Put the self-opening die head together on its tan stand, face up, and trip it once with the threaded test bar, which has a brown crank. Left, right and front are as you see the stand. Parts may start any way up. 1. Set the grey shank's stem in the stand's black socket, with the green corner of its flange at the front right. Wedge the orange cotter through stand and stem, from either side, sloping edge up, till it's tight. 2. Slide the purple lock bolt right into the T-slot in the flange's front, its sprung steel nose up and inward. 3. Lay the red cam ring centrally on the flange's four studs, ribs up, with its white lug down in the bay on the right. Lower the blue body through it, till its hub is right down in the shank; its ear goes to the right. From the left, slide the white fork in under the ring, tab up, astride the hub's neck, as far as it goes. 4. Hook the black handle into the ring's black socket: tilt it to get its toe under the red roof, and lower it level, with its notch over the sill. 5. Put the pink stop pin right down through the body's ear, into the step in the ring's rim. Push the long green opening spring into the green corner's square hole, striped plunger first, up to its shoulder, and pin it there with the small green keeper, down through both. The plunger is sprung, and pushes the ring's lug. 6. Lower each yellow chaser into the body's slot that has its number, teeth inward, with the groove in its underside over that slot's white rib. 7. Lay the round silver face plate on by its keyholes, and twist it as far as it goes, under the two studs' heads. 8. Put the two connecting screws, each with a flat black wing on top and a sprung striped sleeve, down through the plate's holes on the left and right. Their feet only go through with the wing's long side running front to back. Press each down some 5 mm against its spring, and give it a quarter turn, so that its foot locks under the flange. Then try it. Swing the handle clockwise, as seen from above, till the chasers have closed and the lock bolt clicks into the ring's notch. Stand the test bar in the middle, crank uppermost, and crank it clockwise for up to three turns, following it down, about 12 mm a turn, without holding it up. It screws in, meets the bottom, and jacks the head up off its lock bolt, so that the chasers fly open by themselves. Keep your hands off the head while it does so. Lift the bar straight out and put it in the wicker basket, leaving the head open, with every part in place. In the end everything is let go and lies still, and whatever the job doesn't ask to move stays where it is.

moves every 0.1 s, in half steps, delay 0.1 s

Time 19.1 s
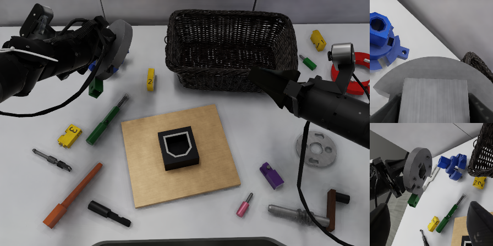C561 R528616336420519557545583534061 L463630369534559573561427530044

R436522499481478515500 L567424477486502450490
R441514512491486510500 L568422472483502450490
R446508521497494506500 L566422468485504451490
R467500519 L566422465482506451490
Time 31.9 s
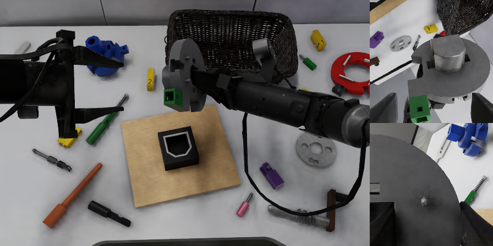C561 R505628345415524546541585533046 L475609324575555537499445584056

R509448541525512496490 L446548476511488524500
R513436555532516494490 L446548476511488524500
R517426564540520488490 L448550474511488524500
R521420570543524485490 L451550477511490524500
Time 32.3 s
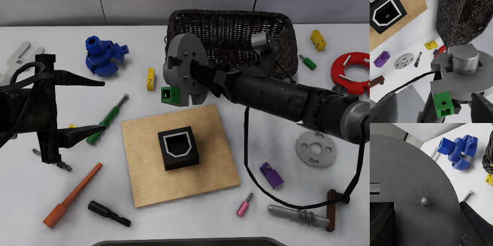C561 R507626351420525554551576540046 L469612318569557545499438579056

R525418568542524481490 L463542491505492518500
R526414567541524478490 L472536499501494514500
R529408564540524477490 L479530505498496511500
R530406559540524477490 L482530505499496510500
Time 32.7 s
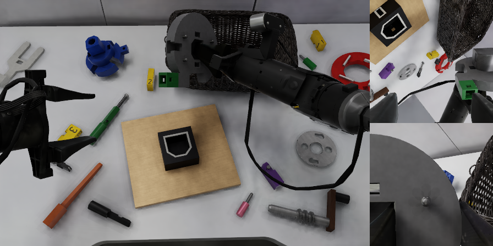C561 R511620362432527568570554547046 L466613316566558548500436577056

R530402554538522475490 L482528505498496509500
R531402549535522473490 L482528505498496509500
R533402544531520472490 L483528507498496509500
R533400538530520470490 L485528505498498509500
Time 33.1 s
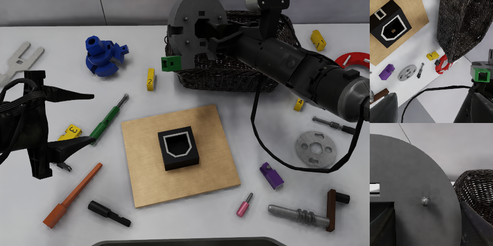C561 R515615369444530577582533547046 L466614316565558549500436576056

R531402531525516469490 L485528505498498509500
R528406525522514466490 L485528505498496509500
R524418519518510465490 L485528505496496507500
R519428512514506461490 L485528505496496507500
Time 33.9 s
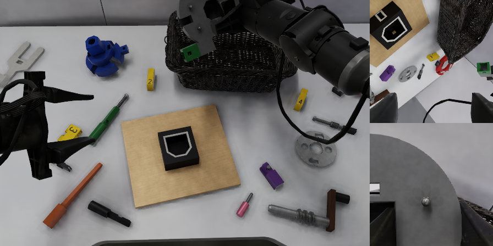C561 R521609374465548580587486546045 L465615316564559549500436577056

R480510490491480468490 L490516505497498506500
R477518490489478471490 L494512503
R471522487486476474490 L496508502
R470526486487474475490 L496508502
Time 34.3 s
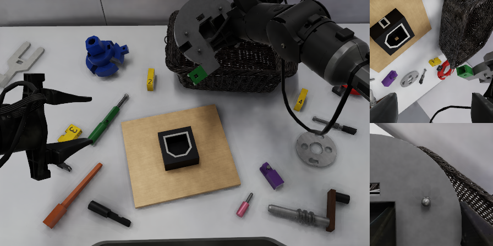C561 R518618371468564569575473560046 L464616317563560549501436577056

R468528482486472477490 L497508503
R466530480486470479490 L499508501
R465528476485468481490 L499508501
R465526473485466484490 L499508501
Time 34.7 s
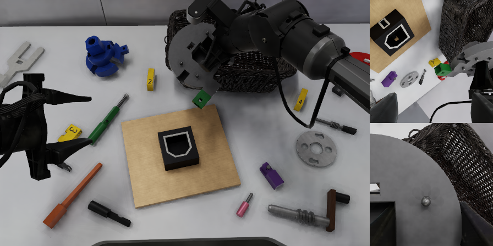C561 R513629366468578554558471576046 L464616317563560550501436577056

R463524469485464487490 L499508501
R463522466484464488490 L499506501
R463520464485462489490 L499508501
R463520461484460491490 L499506501
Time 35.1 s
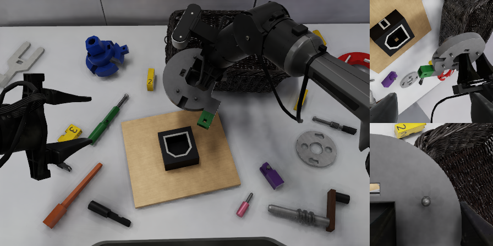C561 R508639360468587537537476590046 L464616317563560549501436577056

R462518458484458494490 L500506500
R462516455483458495490 L499504501
R464512454483458498490 L499504501
R464510451484458499490 L500504500
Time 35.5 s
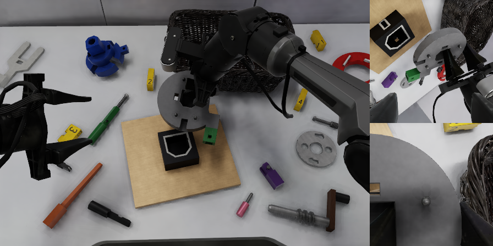C561 R503646353467592519513485598046 L464616317563560550501436577056

R465506452485458502490 L500504500
R468500455486462504490 L500504500
R477490469490474505490 L499504501
R480486474492480506490 L499504501
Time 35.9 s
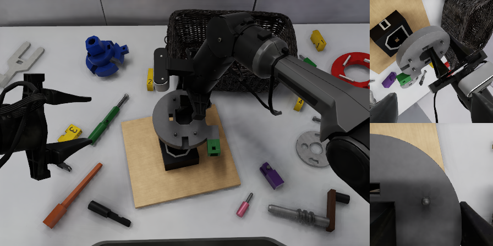C561 R498651345466594502490494599046 L464616317563560549501436577056

R483486477492482506490
R485484478492484506490
R486486479492486506490
R486484479492488506490
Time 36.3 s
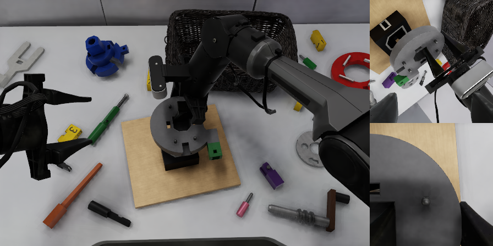C561 R497652343465594497482496598046 L464617317563561549501436577056

R488482484495490506490
R489486488495492506490
R490488491497494506490
R491490492497496506490
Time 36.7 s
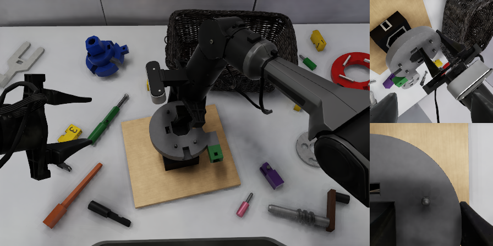C561 R496653341465593493477498597046 L464617317562561549501436577056

R493486493497498506490
R494484495497500506490
R497484494496502504490
R497484494496502504490
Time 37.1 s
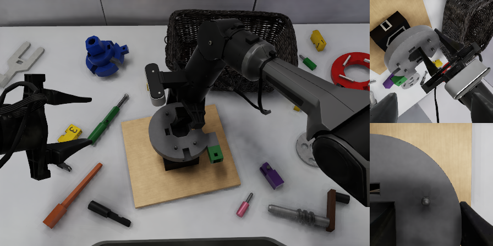C561 R496654341465593493475498597046 L464617317562561549501436577056

R497484494496502504490
R496482496497502506490
R496482496497502506490
R497482494496502504490
R497482494496502504490
R497482494
R497482497
R497482497497502506490
R497482497497502506490
R497482497
R498482496
R498482496
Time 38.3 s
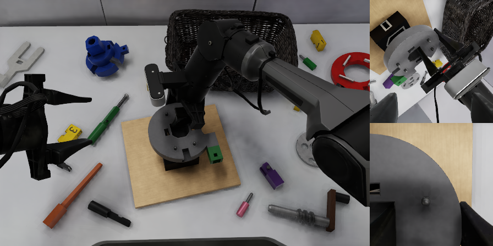C561 R495654341464593492475498597046 L464617317562561549501436577056

R500484497
R500486500
R500486500
R500484500
R500484500
R500484500
R500484500
R500484500
R501486499
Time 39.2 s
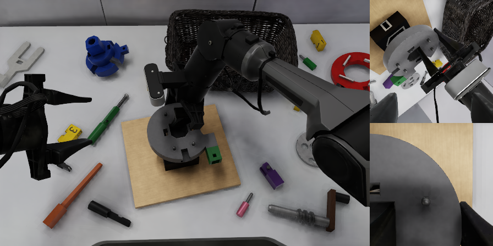C561 R495653340463593492475499597046 L464617317562561549501436577056

R501488499
R501490499
R501492499
R501492499
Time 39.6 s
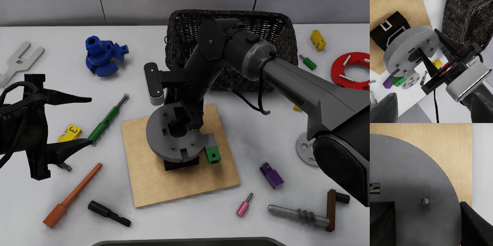C561 R494653340462592492475499597046 L464617317562561549501436577056

R501492499
R501492499
R503498497501502499490
R501504496
R503512494
R503516494501504496490
R501512499
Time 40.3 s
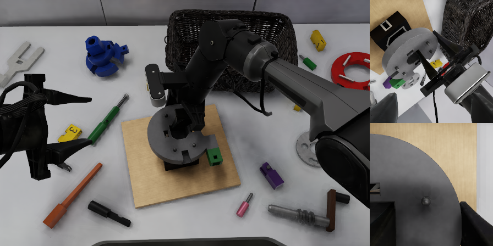C561 R495654339463593491476500597046 L464617317562561549501436577056

R499506501
R497502503
R497502503
R497502503
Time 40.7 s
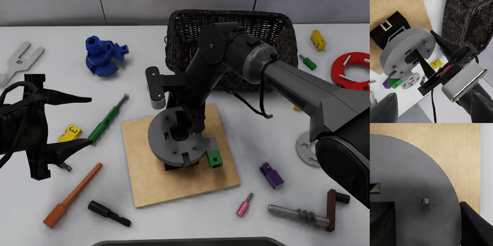C561 R495654339464593491477500597046 L464617317562561549501436577056

R497502503
R499502504
R499502504
R497502503
R497502503
R499502504
R499502504
R499502504
R499502501
R497504500500500497490
R497508500
R497510500
R496516504
R496522504
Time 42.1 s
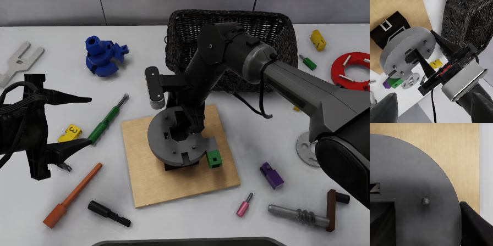C561 R495654339464593491477500597046 L464617317562561549501436577056

R496520504
R497516503
R497516503
R499516501
R499516501
R499516501
R499516501
R499516501
R499514501
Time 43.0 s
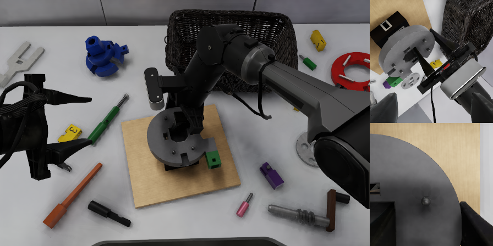C561 R495655339464593491477500597046 L464617317562561549501436577056

R501508501
hold
hold
hold
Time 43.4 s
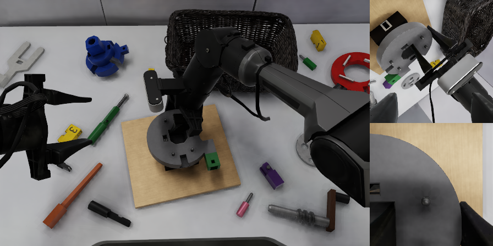C561 R495657339465593491477501597046 L464617317562561549501436577056

R500510500
R500520500
R500520500
R500522500
R500520500501498499490
R500518500
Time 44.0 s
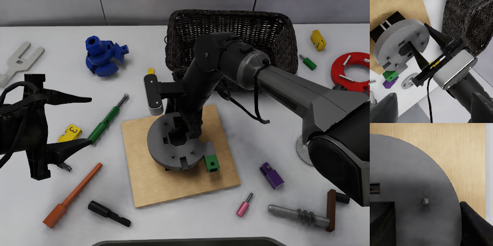C561 R495660339465593491477500597046 L464617317562561549501436577056

R500518500
R500518500
R500518500
R500518500
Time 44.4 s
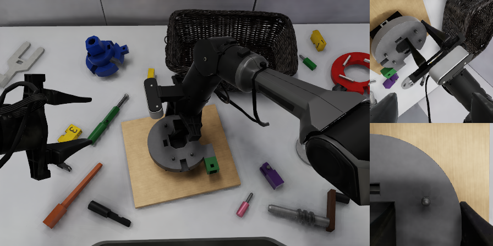C561 R495662339465593491476500597046 L464617317562561549501436577056

R500514500
R500514500
R500514500
R500514500
R500514500
R500514500
R500512500
R500512500
R500512500
R500510500
R500510500
R500510500
R500510500
R500510500
R500510500
R500510500
R500510500
R500510500
R500510500500500500525 L501510493502508507500
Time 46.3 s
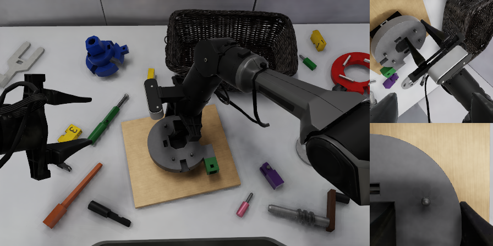C561 R494662339465593491476500597046 L464617317562561549501436577056

R500510500500500500526 L502520489502514513500
R500508500500498500522 L499536483505522524500
R505508488494496497500 L496548478504530531500
R512498484491496495500 L493556472506534535500
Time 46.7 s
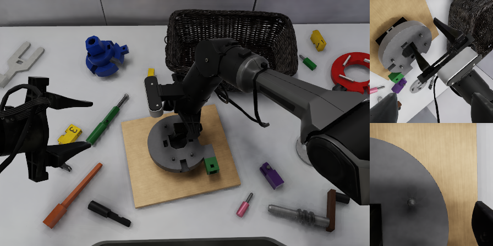C561 R494662341463593495478496597069 L463621316560566546514435575056

R516486485491498495500 L491560471505538537500
R525466485490500496500 L491558468505540537500
R533446487489502498500 L490556467505542537500
R544424478483510507500 L488554465505542534500
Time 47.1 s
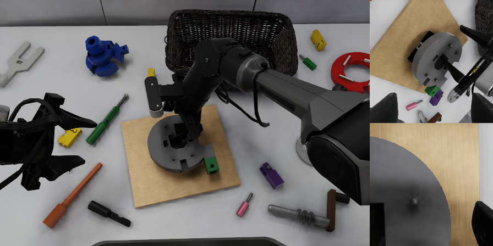C561 R495661340463593493477498597070 L461629312554576537540438568056

R553410477480520517500 L485554465505542534500
R540428480484518515500 L492538474501532523500
R537434477483520519500 L489536474501532523500
R538434473481524524500 L489538471501536525500
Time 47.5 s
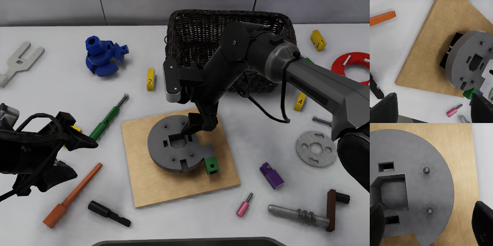C561 R501651339455589492487502599070 L459636309548582531560444557056

R541428467479528527500 L484544467501542528500
R544422469480532531500 L481546464502546531500
R542426471480532531500 L478546464500546530500
R540432471480532531500 L477544466500548530500
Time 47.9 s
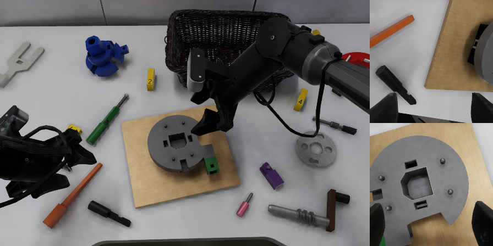C561 R508642334441580492504513599070 L456642305540589523579454540056

R537438471480534531500 L477542466499548528500
R537444471482534529500 L477540466499548528500
R535450473482534529500 L474538466500548527500
R537454474482534529500 L473536467498548526500
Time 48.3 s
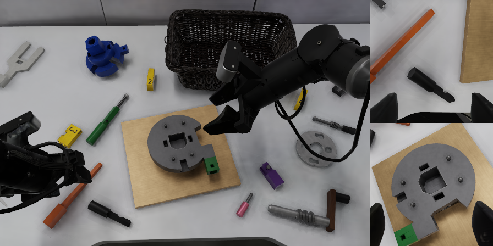C561 R514635330429570498522525594070 L452648301531594515592466519056

R536462476482534529500 L470534468497548527500
R536466478482534529500 L472532469496548526500
R534472480483534528500 L469532469496550526500
R533476481482534526500 L469530469494550524500
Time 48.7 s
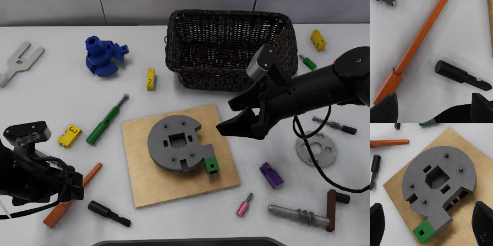C561 R520633327421560509538538584070 L447653298521597509598479495056

R533480481483534525500 L467528471494550524500
R533482484483536525500 L469526472494550524500
R532484486486534525500 L469524475493548523500
R528484487488530522500 L470520476493542520500
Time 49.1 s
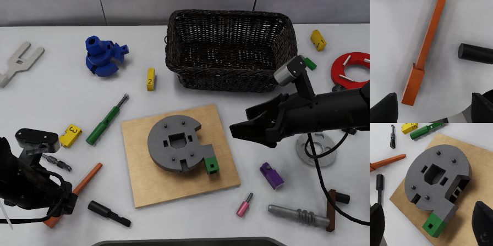C561 R527633325418553523552552567070 L442657295509599504594492467056

R521482489491520519500 L476516479492532515500
R514482491494516516500 L481512480494526513500
R511482491495512514500 L484512482493524510500
R511482491496512513500 L484510482493524510500
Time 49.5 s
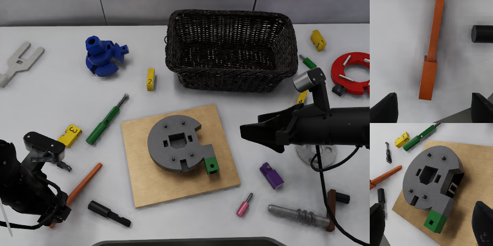C561 R530634324418550529556558559070 L439658294504600502590497456056

R507480493498508511500 L488508484493518507500
R507482493498508511500 L488508484493516507500
R508482491498510511500 L488508484493518507500
R504482493499506510500 L489508485493514507500
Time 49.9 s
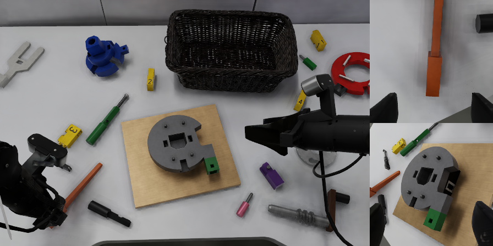C561 R532635323419549534559561553070 L438659293501600501586499448056

R500480494502502510500 L492506485495510506500
R496478496503498508500 L495504488494504503500
R494478495503496508500 L495504488494502503500
R494476495503496508500 L497504489
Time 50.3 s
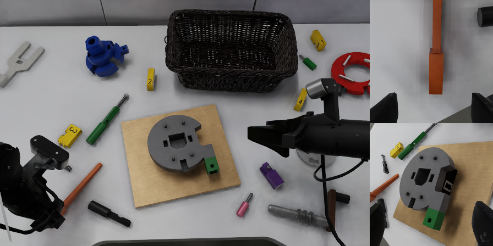C561 R533635323420548536560562551070 L437659293500600500584500446056

R494476495505496507500 L497504489
R494476495503494506500 L497502489
R494478495503494506500 L497502489
R494478495503494506500 L497502489
R494478495505494507500 L497502489
R494478495505494507500 L497502489
R493478493503494506500 L497502489
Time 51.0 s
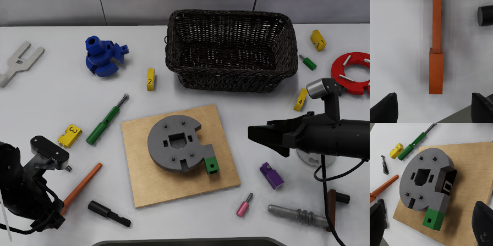C561 R533635323420548536560562551070 L437659293499600500584500445056

R493478493502494507500 L498502490
R491478495502494507500 L498502493
R493478493502494507500 L498502496
R493478493502494507500
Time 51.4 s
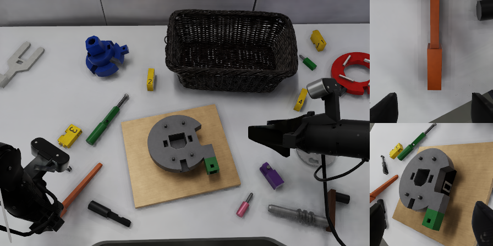C561 R533635323420548536560562550070 L437659292499600498583500445056

R491476495502494507500
R491478495502494507500 L499500499500490497500
R493478493502494507500 L499500499501478496500
R493478493505494507500 L500498497503464494500
R493478493505494507500 L500498497504454493500
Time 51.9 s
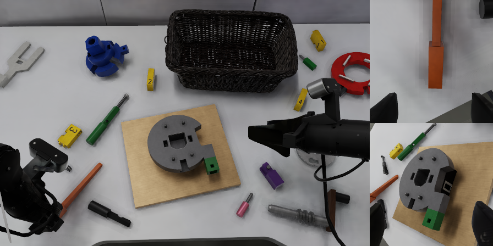C561 R533635323420548536560562550070 L436660291499600498587500450056

R493478493503494506500 L501496499507446490500
R493478493502494507500 L500496500507444490500
R491478495502494507500 L500496500507444490500
R493478493502494507500 L501496501507442490500
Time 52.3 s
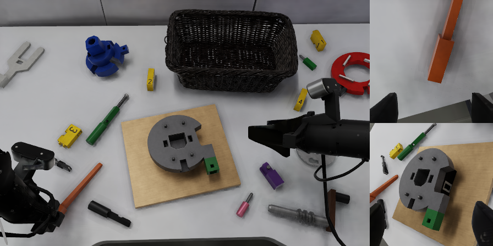C561 R533635323420548536560562550070 L435660289502600498598498479056

R493476493502494507500 L503496503507442490500
R491478495502494507500 L503494503507442490500
R491478495502494507500 L503494503507442490500
R493476493505494507500 L502496504507442490500
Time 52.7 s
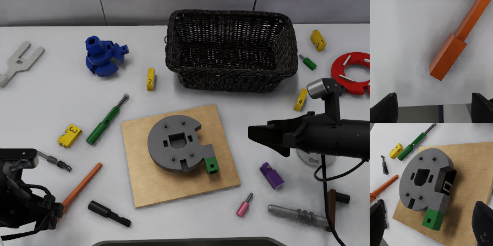C561 R533635323420548536560562550070 L435659288505600500600495504056

R493476493505494507500 L502496504505442488500
R493478493503494506500 L502496504506444487500
R493478493503494506500 L502494504506444487500
R491478495502494507500 L502494504505444488500
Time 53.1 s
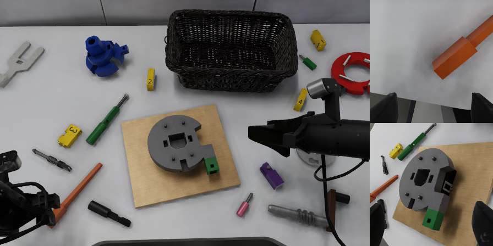C561 R533635323420548536560562550070 L434659287508600503594491533056

R491478495502494507500 L502494504505442488500
R493476493503494506500 L500496506505442488500
R493476493505494507500 L502496507505442488500
R491478495503494508500 L502496507505442488500
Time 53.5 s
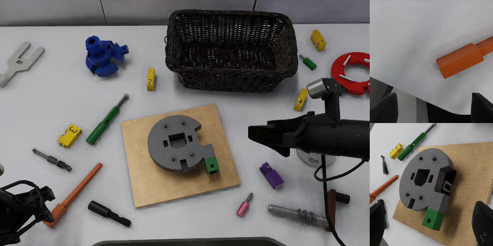C561 R533635323420548536560562550070 L434659286511599505580488558056

R493478493503494506500 L502494507505442488500
R493478493503494506500 L502496507505442488500
R491478495502494507500 L502496507504444487500
R493478493502494507500 L502496507504444487500
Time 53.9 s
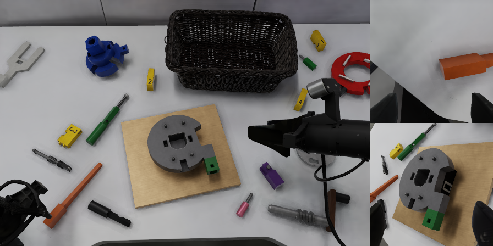C561 R533635323420548536560562550070 L434659286514599509557485581056

R493478493502494507500 L500494508504444487500
R491478495502494507500 L500494508504442487500
R491478495502494507500 L499494507504442487500
R493476493503494506500 L499496507504442487500
